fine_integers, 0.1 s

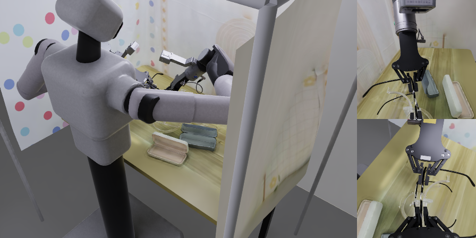R 363 8 215, -18 64 -75, 89 42 15, 6. L 339 73 213, 32 -80 -50, -95 -29 -15, 6. Camera -521 -787 1060, 59 49 -65, 64 -77 0
36309,847,21494,-12943,-21802,-6697,616,33906,7253,21261,18433,-14904,11930,639

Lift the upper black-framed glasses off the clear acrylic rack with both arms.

36412,699,21994,-12951,-21918,-6761,0,33949,7391,21814,18389,-14970,12057,1794
